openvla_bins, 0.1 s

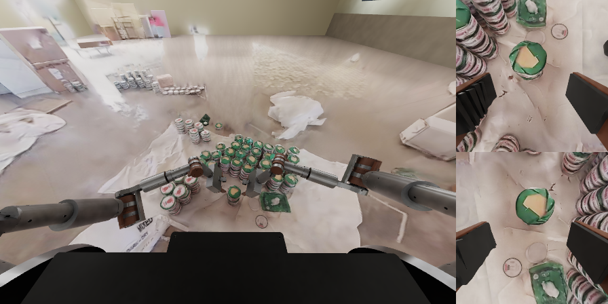R 107 227 797, -41 52 75, 26 -72 64, 72. L -27 212 808, 50 59 64, -1 74 -67, 72. Base. Camera 1007, 1 -67 -75

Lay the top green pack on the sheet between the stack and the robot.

128 132 132 128 128 128 255 128 132 132 128 128 128 254 128 128 128
